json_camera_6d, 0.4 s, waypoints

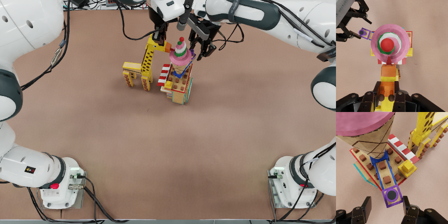R 122 -261 962, -32 57 76, -57 -75 32, 57. L -22 -266 783, 1 35 93, -27 90 -34, 26. Camera 1038, -1 -35 -94
{"right": {"position": [0.122, -0.261, 0.962], "rotation": [-0.753, 0.334, -0.567, -0.574, -0.754, 0.319], "gripper": 0.057}, "left": {"position": [-0.022, -0.266, 0.783], "rotation": [0.963, 0.250, -0.103, -0.270, 0.901, -0.339], "gripper": 0.026}}

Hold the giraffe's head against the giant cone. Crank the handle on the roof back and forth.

{"right": {"position": [0.140, -0.228, 0.956], "rotation": [-0.857, 0.153, -0.491, -0.366, -0.852, 0.373], "gripper": 0.056}, "left": {"position": [-0.022, -0.266, 0.783], "rotation": [0.963, 0.250, -0.104, -0.270, 0.901, -0.339], "gripper": 0.000}}
